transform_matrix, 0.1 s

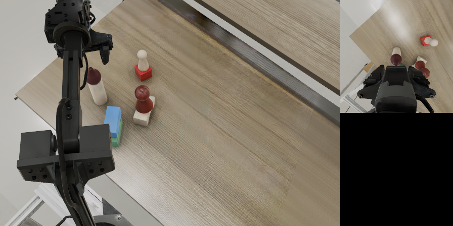R 233 243 168, -2 1 -100, 80 -60 -2, 48. Camera 7 -146 833, 32 27 -91, 65 -76 0
matrix: 0.604 0.797 -0.018 0.233 0.797 -0.604 0.007 0.243 -0.005 -0.018 -1.000 0.168; gripper: 0.048

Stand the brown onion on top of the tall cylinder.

matrix: 0.601 0.799 -0.017 0.232 0.799 -0.601 0.010 0.244 -0.002 -0.019 -1.000 0.171; gripper: 0.050
